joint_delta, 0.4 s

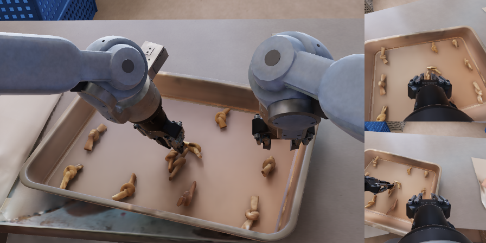R joints 25 34 -64 103 135 -33 60, 569 -240 97, 44 0 -90, 1 -100 1, 34. L joints 143 81 -88 -69 -141 34 -31, 628 -41 27, 33 -16 -93, -44 -90 0, 28. Camera 0 -198 705, 71 15 -69, 11 -99 -11

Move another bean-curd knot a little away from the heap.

R500500500500500500500501 L486494519475489482501499
